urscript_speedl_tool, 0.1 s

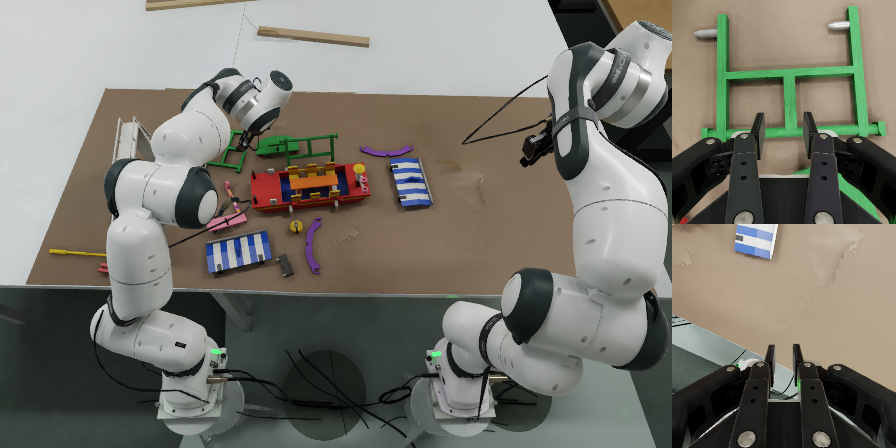R 473 777 575, -20 98 -6, 91 21 37, 19. L -296 1077 854, -49 87 6, 20 4 98, 36. Camera 1126, 2 89 46, 100 -2 0

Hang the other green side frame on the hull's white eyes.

speedl(in_tool([0.000, 0.000, 0.000, 0.00, 0.00, 0.00]), a=5) # right
rq_move(200) # right
speedl(in_tool([0.000, -0.001, 0.010, 0.03, 0.00, -0.02]), a=5) # left
rq_move(151) # left
